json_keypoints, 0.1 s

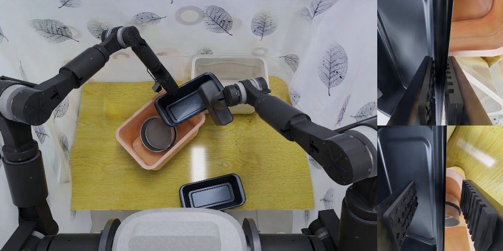R 470 -87 271, 29 16 -94, -81 -48 -33, 36. L 538 36 275, -14 -37 -92, 82 48 -32, 7. Camera 73 -32 1182, 34 1 -94, 0 -100 -2
{"right": {"points": [435.0, -106.4, 384.5, 492.9, -73.5, 280.8, 447.2, -100.2, 262.0]}, "left": {"points": [555.1, 80.5, 385.6, 549.0, 42.8, 271.0, 526.6, 29.6, 279.8]}}

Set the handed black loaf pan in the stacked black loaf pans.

{"right": {"points": [431.8, -107.8, 396.0, 489.6, -75.5, 292.1, 444.4, -101.6, 273.6]}, "left": {"points": [556.0, 79.8, 387.6, 547.0, 39.8, 274.4, 530.7, 30.2, 280.9]}}
